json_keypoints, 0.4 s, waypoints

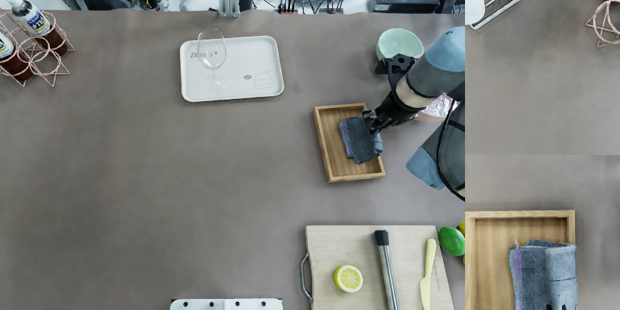R 527 -385 89, 0 0 -100, 9 -100 0, 9. L 539 793 231, -4 -5 -100, 22 -97 4, 87. Camera 199 -6 791, 34 -1 -94, -1 -100 1
{"right": {"points": [526.9, -384.5, 209.3, 525.6, -370.4, 89.2, 528.1, -399.3, 89.3]}, "left": {"points": [543.2, 798.7, 350.9, 550.8, 740.9, 233.1, 527.1, 845.6, 229.2]}}

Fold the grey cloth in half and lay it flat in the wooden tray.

{"right": {"points": [528.6, -379.9, 212.0, 527.2, -370.8, 91.9, 528.8, -390.8, 92.0]}}
